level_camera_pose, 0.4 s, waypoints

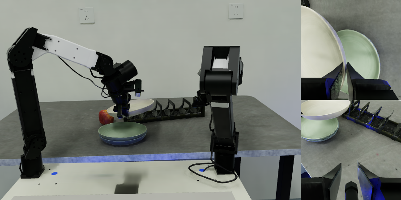R 167 309 1045, -58 62 53, 68 1 73, 25. L -100 346 1060, 21 85 49, -1 50 -87, 5. Camera 467, -1 27 96, 100 3 0
R542577511442562553568501573025 L475586515521585549499550413005

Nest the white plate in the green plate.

R542577511442562553568501573026 L467591509514586549486551415000
